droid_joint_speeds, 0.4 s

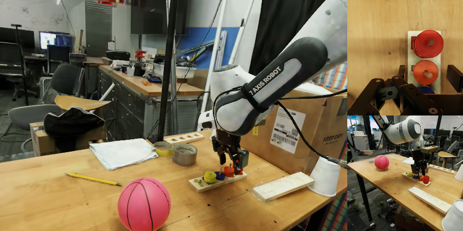R joints -2 15 -5 -121 -24 136 -79, 570 -115 41, 0 -31 -95, -100 0 0, 59. Camera 143 413 406, 80 -52 -30, -52 -85 10

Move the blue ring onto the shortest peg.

[0.07, 0.00, 0.01, -0.01, 0.00, -0.01, 0.08, 0.25]
